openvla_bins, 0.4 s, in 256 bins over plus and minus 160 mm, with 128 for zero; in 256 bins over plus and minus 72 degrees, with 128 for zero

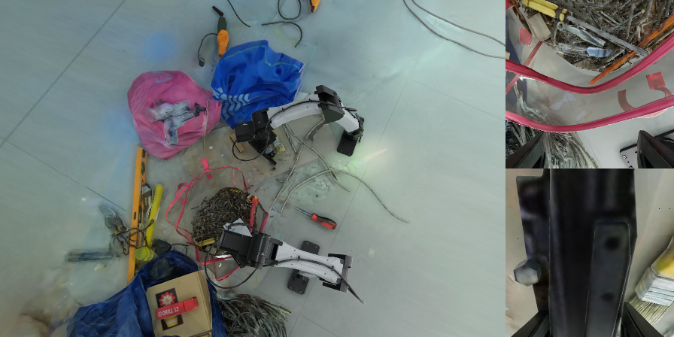R 46 -95 1310, 7 28 96, 73 -67 14, 45. L -25 264 1003, -19 25 95, 78 -55 29, 62. Camera 1281, 0 -29 -96

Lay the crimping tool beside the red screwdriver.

151 145 117 128 118 90 0 128 128 128 128 128 128 162
